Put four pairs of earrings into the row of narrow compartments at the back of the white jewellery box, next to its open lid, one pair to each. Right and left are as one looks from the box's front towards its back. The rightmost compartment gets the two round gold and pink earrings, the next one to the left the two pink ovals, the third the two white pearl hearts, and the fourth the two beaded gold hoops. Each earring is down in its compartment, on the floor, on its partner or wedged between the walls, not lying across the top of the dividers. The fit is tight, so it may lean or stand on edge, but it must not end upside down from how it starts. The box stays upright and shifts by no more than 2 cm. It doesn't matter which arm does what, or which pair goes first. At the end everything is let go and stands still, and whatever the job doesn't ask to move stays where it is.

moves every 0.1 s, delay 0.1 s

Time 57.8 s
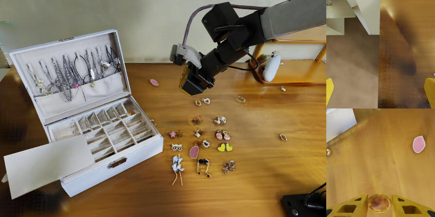C546 R517597365437576513512493599023 L378541338497589546600499509094

R463473477495492519490
R464479475494491517490
R460482477494489517490
R463486477494490515490
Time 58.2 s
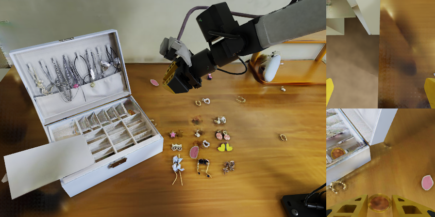C546 R505591362421561509506494600023 L378541338497589546600499509094

R462493476492489512490
R462491479494489510490
R462491480494489509490
R464484485497490509490
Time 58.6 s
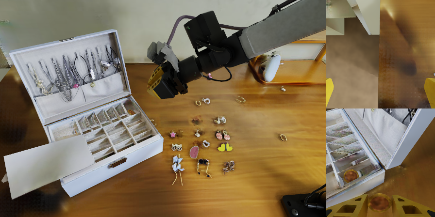C546 R495593356416554498498499600023 L378541338497589546600499509094

R468481490499492508490
R472484491499493506490
R475487492499494505490
R478487493499495505490
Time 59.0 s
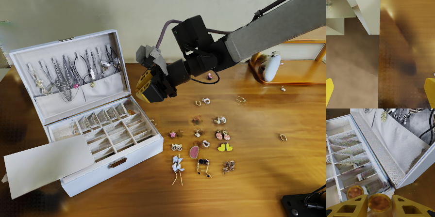C546 R488594354414551492492501600023 L378541338497589546600499509094

R481485494500496505490
R484485495500497505490
R486487495500497505490
R487491495500497504490
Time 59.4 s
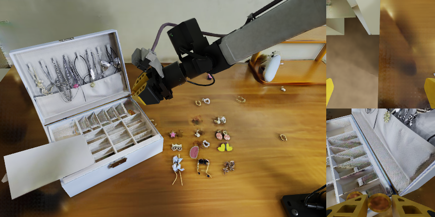C546 R486595354414550491490501600023 L378541338497589546600499509094

R488494493500497503490
R488493493499497503490
R489490493499497503490
R490490493499497503490
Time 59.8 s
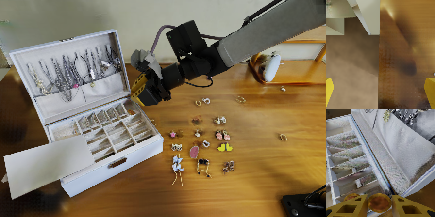C546 R485597354413549491490501599023 L378541338497589546600499509094

R490488494499497503490
R490488494499497503490
R490488494499497503490
R491488495500498503490
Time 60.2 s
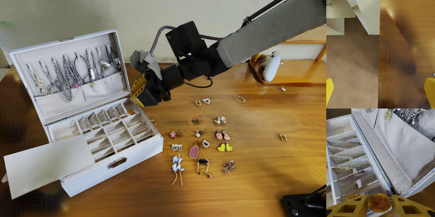C546 R485596353413549490489501599023 L378541338497589546600499509094

R494491497
R497494499
R498494501
R499495502
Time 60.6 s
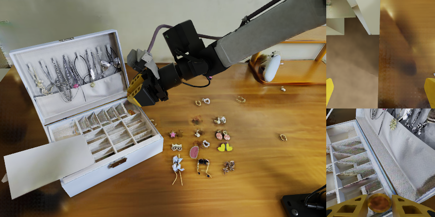C546 R483595352413548488488502599023 L378541338497589546600499509094

R499496501
R500497501
R500497501
R500498501
R500498501
R500498500
R500498500
R500498500
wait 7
R499501497
R497504495
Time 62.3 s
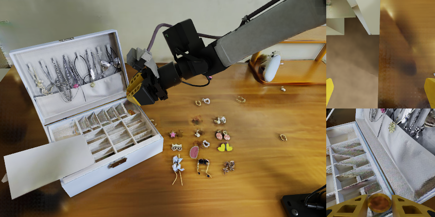C546 R483594352412547489488501599023 L378541338497589546600499509094

R498505494
R501511496
R504515498498501497490
R505517499498502497490
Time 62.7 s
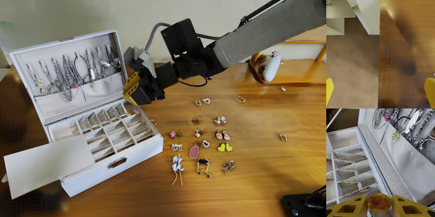C546 R481593351411545488486499599023 L378541338497589546600499509094

R505521499497502497490
R506525498497501496490
R507527497496501495490
R507528497495501494490
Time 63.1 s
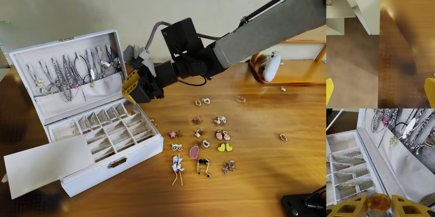C546 R480592352410543489486496599023 L378541338497589546600499509094

R507528497495501494490
R507528496495501494490
R507528497495501494490
R507528496495501494490
R507525497496501495490
R505517498497501496490
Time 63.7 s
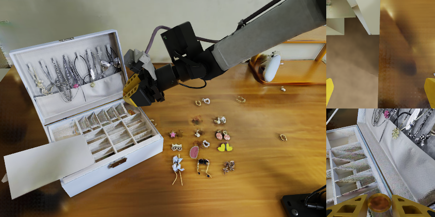C546 R481596351411545488486499599023 L378541338497589546600499509094

R503507501
R501501502
hold
hold
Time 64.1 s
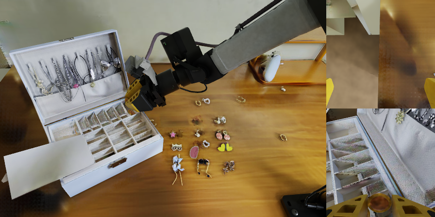C546 R482599350413547488487501599023 L378541338497589546600499509094

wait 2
R500499501500501501514
R500499501501500501507
R500499500500500500505
hold
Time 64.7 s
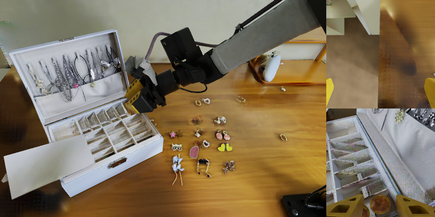C546 R482599350413547488487501599031 L378541338497589546600499509094

hold
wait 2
R500492500
R500484500
R504478502501501501500
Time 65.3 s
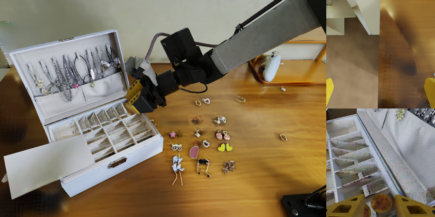C546 R482599350413548487487503599030 L378541338497589546600499509094

R508472505502503501500
R520471508502507498500
R532470513501511495500
R530475513501511495500
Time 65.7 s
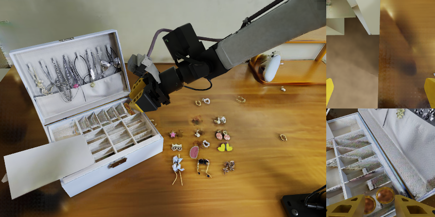C546 R486597350415552489490506599030 L378541338497589546600499509094

R532480514501512493500
R536486513499514489500
R529488511500511492500
R530485514502512491505
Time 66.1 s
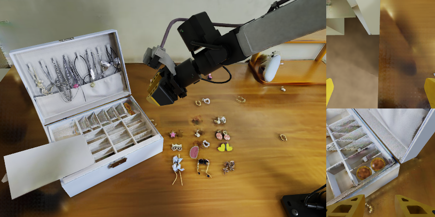C546 R497595353422562496503510599030 L378541338497589546600499509094

R535488513500513488505
R540489515499515485505
R540486520501516485500
R537484522502515485500
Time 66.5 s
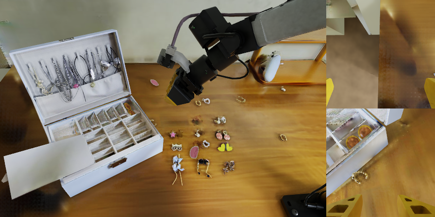C546 R510597354435576500518516597036 L378541338497589546600499509094

R535480524503515485500
R536480525503514484500
R537481525503514483500
R538484526503513483500
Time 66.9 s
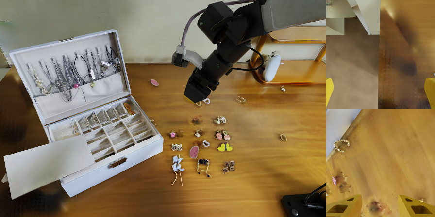C546 R524598357454589502535516592036 L378541338497589546600499509094

R539488525502513482500
R541494524501512481500
R542499523499512481500
R530500519501508486500
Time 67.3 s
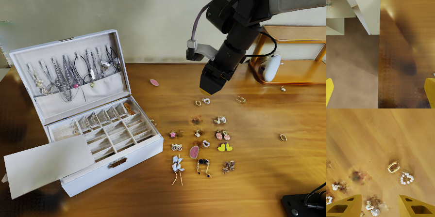C546 R537596361474597503549511586036 L378541338497589546600499509094

R530500519501508487500
R533500518499508486500
R532501518499508488500
R534504519501509490500
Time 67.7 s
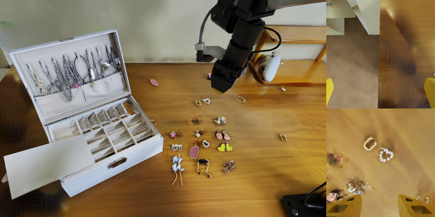C546 R548598364489599500557506582036 L378541338497589546600499509094

R533504517501509492500
R532503515500509493500
R528504512500508493500
R517501510501505496500
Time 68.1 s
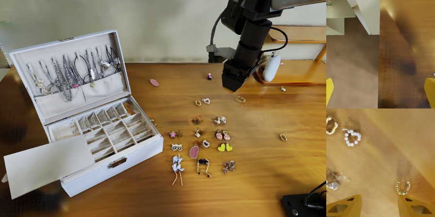C546 R559600368498600498565503576036 L378541338497589546600499509094

R513502508501504498500
R511504507501504499500
R512506506501504499500
R510507505501504499500
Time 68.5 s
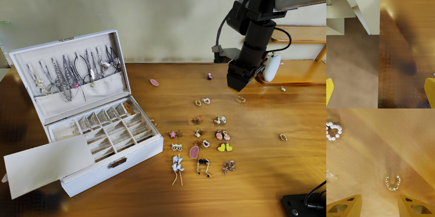C546 R563601370500600498569502573036 L378541338497589546600499509094

R508509503
R506511501
R505512501
R505512500
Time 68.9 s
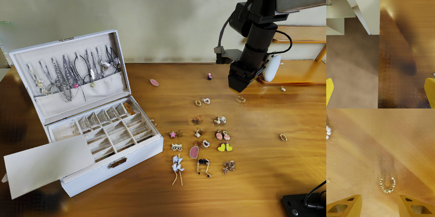C546 R564603370499600499570501571036 L378541338497589546600499509094

R505509501
R504506500
R504504501
R503503501
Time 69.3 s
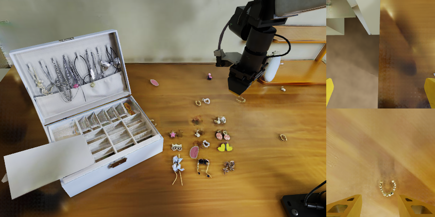C546 R565605370500600499570501571036 L378541338497589546600499509094

R503503501
R503503501
R503503501
R502502501
R501501500
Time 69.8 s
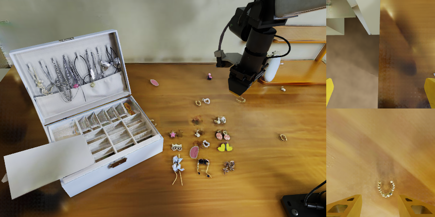C546 R565606371500600499571501571036 L378541338497589546600499509094

hold
hold
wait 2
R502504501500502500500
R505510502500504500500
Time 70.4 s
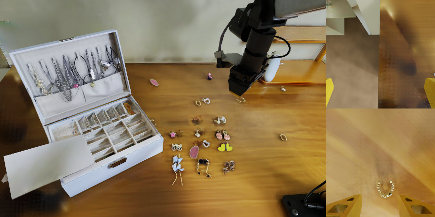C546 R565606371500600499571500571036 L378541338497589546600499509094

R506514501499506500500
R505515499499506499500
R503512498499506499500
R501507499499504500500
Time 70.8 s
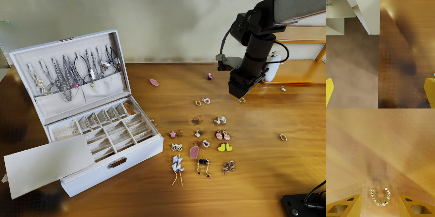C546 R567610371501600499574500567036 L378541338497589546600499509094

R501507499
R501508500
R500509499
R500510499
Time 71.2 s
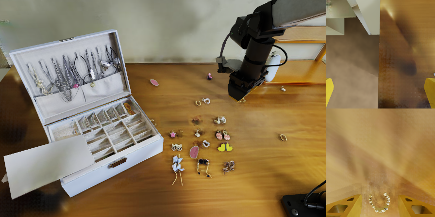C546 R567613371501600499576500565036 L378541338497589546600499509094

R500507499
R500504498
R500502499
hold
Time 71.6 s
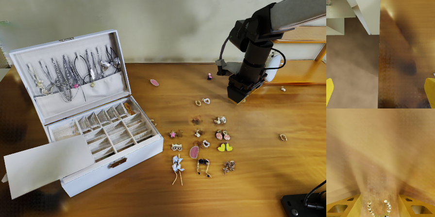C546 R567615371501600499576500565036 L378541338497589546600499509094

hold
R500501499500501500463
R500501499500501500463
R500501499500501500480
R500501499499500500480
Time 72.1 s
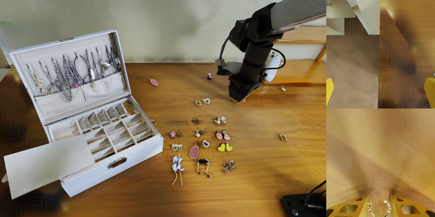C546 R567615371501600499576500564021 L378541338497589546600499509094

R500501499499500500480
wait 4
R495490497500498501490
R491479496500497502490
R476469492502492507490
R462458494506488513490
R449453495510484518490
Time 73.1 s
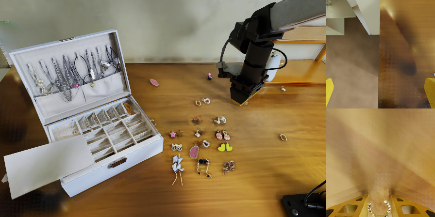C546 R567614368501600494576503565021 L378541338497589546600499509094

R445453493510482521490
R454462493508484518490
R455468490507483519490
R453470488507481520490
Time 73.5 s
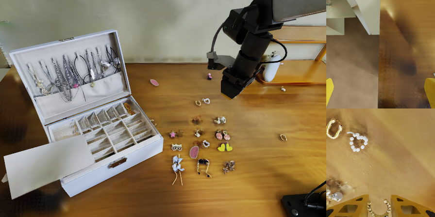C546 R554605365487599499566509575021 L378541338497589546600499509094

R460472489506483518490
R458472486506482519490
R455473485507481521490
R462475486506484517490
